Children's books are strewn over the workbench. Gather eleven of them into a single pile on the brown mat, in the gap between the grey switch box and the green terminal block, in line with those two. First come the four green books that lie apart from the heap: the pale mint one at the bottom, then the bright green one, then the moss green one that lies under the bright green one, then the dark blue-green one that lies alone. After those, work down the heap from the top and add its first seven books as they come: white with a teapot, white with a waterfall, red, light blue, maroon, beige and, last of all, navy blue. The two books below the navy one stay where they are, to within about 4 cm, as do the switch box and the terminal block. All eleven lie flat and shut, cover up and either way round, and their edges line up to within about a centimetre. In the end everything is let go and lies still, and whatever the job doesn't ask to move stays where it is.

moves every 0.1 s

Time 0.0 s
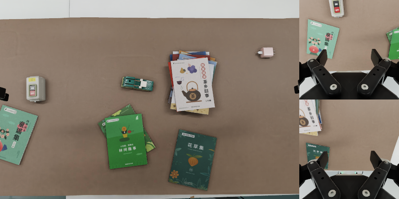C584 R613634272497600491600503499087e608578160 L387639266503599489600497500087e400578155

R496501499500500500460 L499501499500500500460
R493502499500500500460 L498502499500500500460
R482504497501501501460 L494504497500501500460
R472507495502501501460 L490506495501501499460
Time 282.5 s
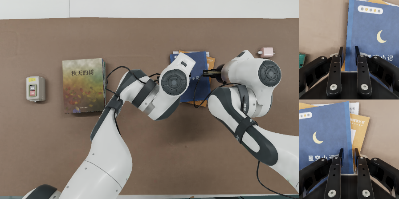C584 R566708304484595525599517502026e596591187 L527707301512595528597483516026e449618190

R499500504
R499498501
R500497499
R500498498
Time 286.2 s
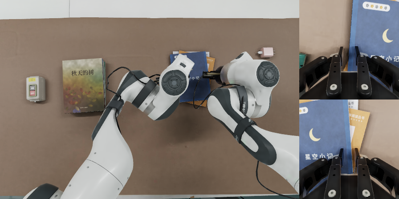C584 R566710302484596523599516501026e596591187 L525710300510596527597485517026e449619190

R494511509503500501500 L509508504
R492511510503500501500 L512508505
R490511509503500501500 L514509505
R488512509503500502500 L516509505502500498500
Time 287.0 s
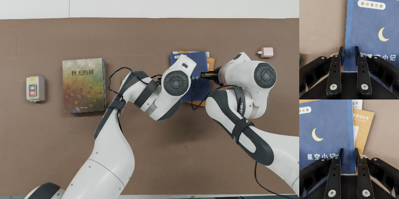C584 R565711302484596524599516502026e595592187 L528710300512596527597484516026e450620190

R484513508502500503500 L517510507502500498500
R482513507502500503500 L517510506
R480513507502500503500 L519510506502500497500
R480513507502500503500 L519510506502500497500
R480513507502500503500 L519510506502500497500
R480513507502500503500 L519510506502500497500
R480513507502500503500 L519510506502500497500
R480513507502500503500 L519510506502500497500
R480513507502500503500 L519510506502500497500
R480513507502500503500 L519510506502500497500
R480513507502500503500 L519510506502500497500
R477510506501500505500 L522506505503501495500
R473507505501499506500 L525502504503501494500
R470501504501498508500 L528495502504502490500
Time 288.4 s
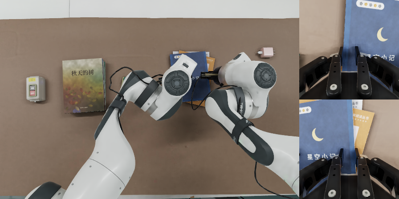C584 R564711302483596524599517502026e596591187 L528710300512595527597483516026e450620190

R466494503501497510500 L531487501504503487500
R463484502501496513500 L534477499505504484500
R460475501501495515500 L536467494505505481500
R459466500501494515500 L536459491505506481500
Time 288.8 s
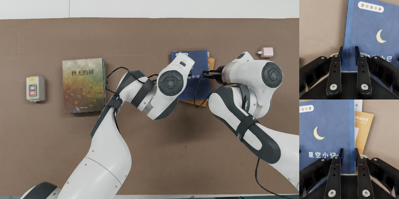C584 R565708303478594525597523502026e598591187 L529707303518594530596477515026e448618190

R459460498500494515500 L535455488504507481500
R458457497500494514500 L534456487503506482500
R458457498500494514500 L534458487503506483500
R458461499500494512500 L534464488503505485500
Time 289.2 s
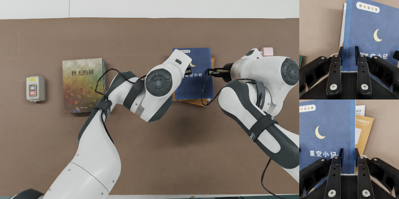C584 R565699302470593524595530504026e600588183 L529697302527591532594468512026e443611189

R458466500501494511500 L534469489502504487500
R459473500501495510500 L534476490502504488500
R459479501501495509500 L534481490502504489500
R459485500500496508500 L535486491502504490500
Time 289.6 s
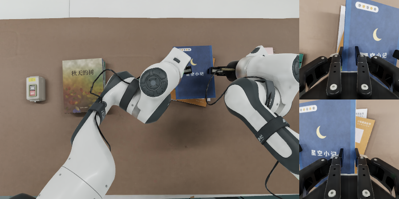C584 R565693302468592524595532505026e601586180 L528691302530590532593465511026e441608188

R459488501500496508500 L535489491502503491500
R459489501500496508500 L535491492502503491500
R459490501500496508500 L535491492502503491500
R459490501500496508500 L535491492502503491500
R459490501500496508500 L535491492502503491500
R459490501500496508500 L535491492502503491500
R459490502500496508500 L535491492502503491500
R456490501501496508500 L532491492502503491500
R453490501501496508500 L529491491502503491500
R445490500501496508500 L520491491502503491500
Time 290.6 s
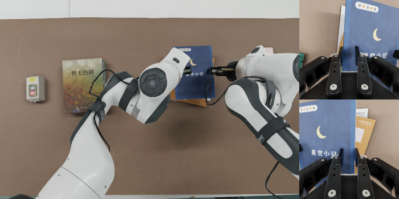C584 R564693302468592523595532505026e601586180 L528691302530590532593465511026e440607187

R437490499501496507500 L513491490502503491500
R426490499502497507500 L501491489502503491500
R417490498502498507500 L493490488502503491500
R426491500502499507500 L502489488502503491500
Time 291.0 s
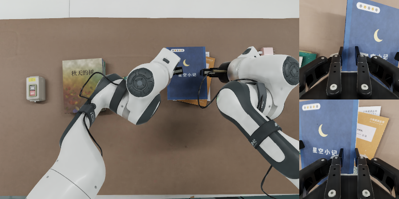C584 R555692300466591523594533507026e599586180 L519692301530590531593466510026e437603186

R424492500502499506500 L500488487502503491500
R423494501502499505500 L499488486502503491500
R426494502503499505500 L502488486502503491500
R420495503503499505500 L496488487502503492500
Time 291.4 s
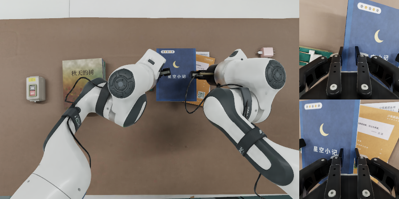C584 R544691298466591523594533507026e597586179 L508692300530590531593465510026e431598184

R417496503503500506500 L492488487502503492500
R428497506503500506500 L503488488502503492500
R428498507503500506500 L503488489503502492500
R426498508503499506500 L501488489503502492500
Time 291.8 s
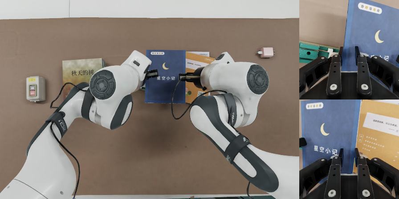C584 R535691296466591524594533507026e594586179 L499692298530591530593466510026e427594181

R420499508504500505500 L495489488503502492500
R428499509504500506500 L503488490502502492500
R426499508504500506500 L500488489502502493500
R424498508504500506500 L499487489502502493500
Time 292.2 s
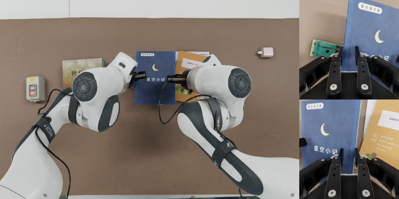C584 R523691294466591525594533507026e590588180 L487692297531590529593465510026e422591179

R419498508504500506500 L493487489502503493500
R428498509504500506500 L503487490503502493500
R426498509504500506500 L501487490503502493500
R425499509504500506500 L499487490503502493500
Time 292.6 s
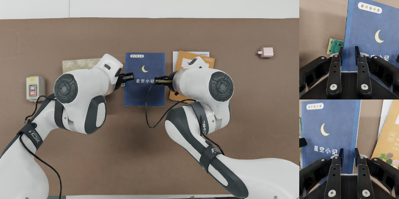C584 R512691293467591526594533507026e587590181 L476692295531590529593465509026e417588176

R419498509505500506500 L493488490502503493500
R428499510504500507500 L502487492502502494500
R427499509504500507500 L501487491502502494500
R425499509505500507500 L499487490502502494500
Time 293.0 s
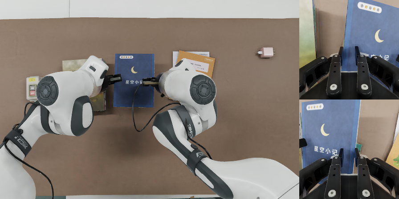C584 R501691292467590527594533507026e582592182 L465692294531590529593465509026e414586173

R419498508505500507500 L494488490502503493500
R428498508505500507500 L502488491502503494500
R426499508504500507500 L500488491501502494500
R425499507504500507500 L499487490501502494500
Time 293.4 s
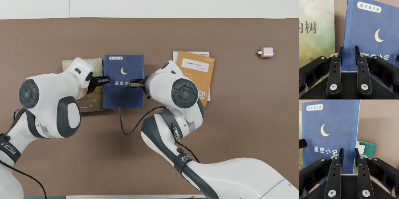C584 R491691291466590528594533507026e577595184 L455692293532590530593464508026e411584170

R419498506505500507500 L493488490500503494500
R428499506504500507500 L502488490500503494500
R427499505504499507500 L501487490500503494500
R425499505504499507500 L499487490500503494500
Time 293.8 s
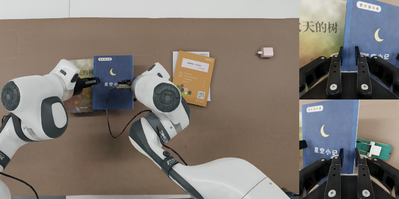C584 R480691290466589530594533508026e572598185 L444692291532590530593465508026e408583168

R420498504503500506500 L494487490500503494500
R429499503503500506500 L503488491500503494500
R430499503503499507500 L504488492500503494500
R428500502503499507500 L502488492500503493500
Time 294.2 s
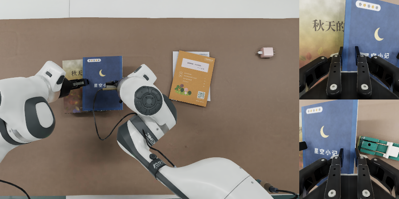C584 R470691290466589531594533508026e567602185 L434692290531590529593465508026e406582166

R424500501503499507500 L498488492500504493500
R426499501503500507500 L500488492500504493500
R428500501503500507500 L501489493501504494500
R433501502503499507500 L507489494501503493500
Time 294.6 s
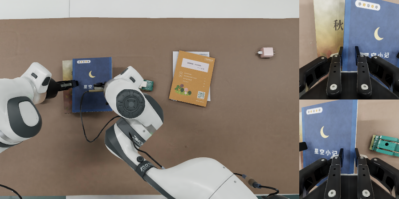C584 R459691288466589532594533508026e561608186 L423692288532590529593465508026e404581164

R438501502503499507500 L512490494501503493500
R444501502503499507500 L517489495500503493500
R448501502503499507500 L521489495500504493500
R451501501502499507500 L524489496500504493500
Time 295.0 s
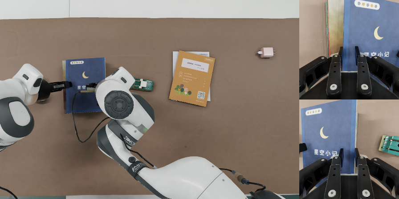C584 R453691288467589532594533508026e558613187 L417693287532590528593465508026e403581164

R452500500502499507500 L525489496501504493500
R453500500502499508500 L525489497501503493500
R454500499503500508500 L527489497501503493500
R455501499503500508500 L528490497501503493500
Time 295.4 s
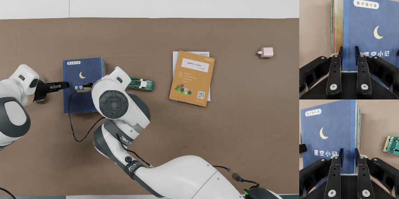C584 R450692289467589532594533508026e556615188 L414693287532590528593465508026e402581164

R457502498502499508500 L529491497501503493500
R459502498502499508500 L531491498501504493500
R461502498502499508500 L534490498501504493500
R462501498502499508500 L535489499501503493500
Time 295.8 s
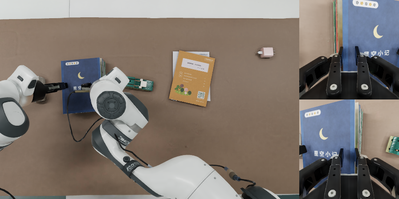C584 R448693289467588532594533508026e555617188 L412694286532590528593465508026e402581164

R463500498502499508500 L536489499501503493500
R463499497502499508500 L536489500501503493500
R463499497502499508500 L535488500501503493500
R463499497502499508500 L535488500501503493500
R463499497502499508500 L535488500501503493500
R463499497502499508500 L535488500501503493500
R463499497502499508500 L535488500501503493500
R463499497502499508500 L535488500501503493500
R463499497502499508500 L536488500501503493500
R463500497502499508500 L535489501501503493500
R462501497502499508500 L535489502501503493500
R462503498502499508500 L534491505501503493500
R461506499502499508500 L533493507501503493500
R461509499502499507500 L533495509501503493500
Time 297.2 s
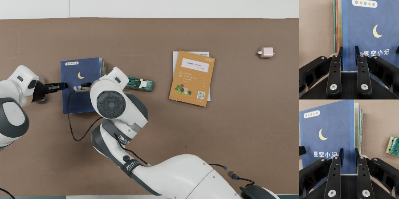C584 R448694289467588533594533508026e555618188 L412694286532590528593465508026e402581164

R461511498502499507500 L533498510501503493500
R462509497502499508500 L534498510501503493500
R462508496502499508500 L534501510501503493500
R462507496502499508500 L534502510501503493500
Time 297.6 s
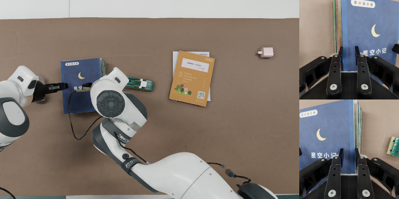C584 R448697290468589532595532507026e554620189 L412694286532590528593464507026e402581164

R462504496502498508500 L534502510501503493500
R462504497503498509500 L533502510501503494500
R461504497503498509500 L533503511501502494500
R461503497503498509500 L533502511501502494500
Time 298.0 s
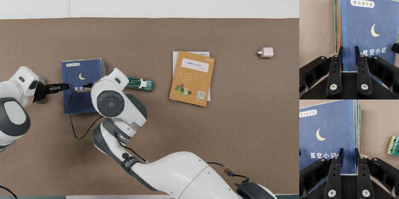C584 R448699290468589532595531507026e554621189 L412696286533590527593464507026e402581165

R461501497503498509500 L533501512501502494500
R461500498503499509500 L533500512502502494500
R462499498503499509500 L533498512502502494500
R462499498503499509500 L533498512502502494500
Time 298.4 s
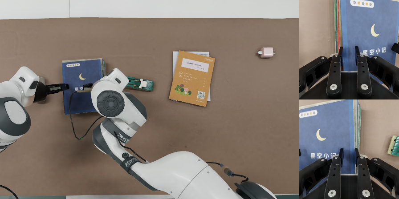C584 R448700290468589532595531507026e553621189 L412697286533590527593464507026e402581166

R462499498503499509500 L533498512502502494500
R462499498503499509500 L533498512502502494500
R462499497503499509500 L533498512502502494500
R462499497503499509500 L533498512502502494500
R462499497503499509500 L533498512502502494500
R462498497503499509500 L533497512502502494500
R461497497503499509500 L533496512502502494500
R461496498503499509500 L533493513502502494500
R461494498503499509500 L533491514502502494500
R461494498503498509500 L533490516502502494500
R461494498503498509500 L533489517502502494500
R461495497503498509500 L533491517501502494500
